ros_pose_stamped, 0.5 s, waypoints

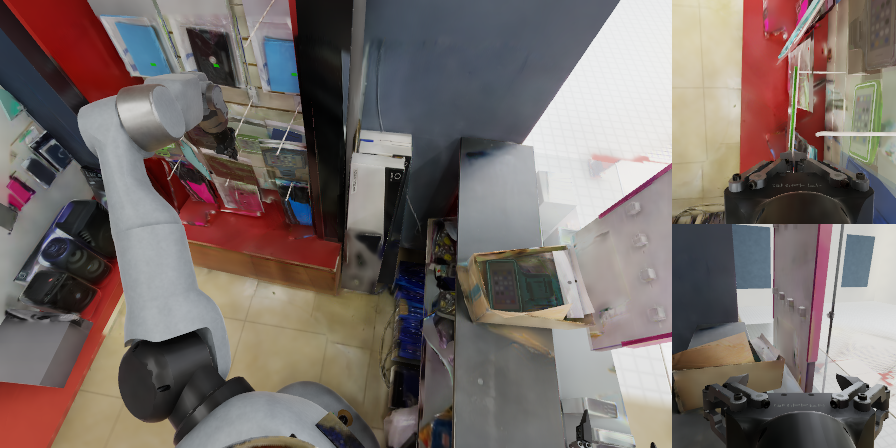R 423 -345 183, 94 24 -23, 25 -97 1, 102. L 421 753 34, 17 10 -98, 82 53 19, 2. Camera 96 19 858, 38 34 -86, 67 -74 0
right_pose: {position: {x: 0.4226, y: -0.3452, z: 0.1827}, orientation: {x: -0.779, y: -0.103, z: -0.614, w: 0.075}}
right_gripper: {position: 0.1018}
left_pose: {position: {x: 0.4208, y: 0.7529, z: 0.0335}, orientation: {x: 0.475, y: 0.874, z: 0.083, w: 0.051}}
left_gripper: {position: 0.0025}

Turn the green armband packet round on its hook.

left_pose: {position: {x: 0.4294, y: 0.7578, z: 0.0333}, orientation: {x: 0.490, y: 0.867, z: 0.079, w: 0.048}}
left_gripper: {position: 0.0000}
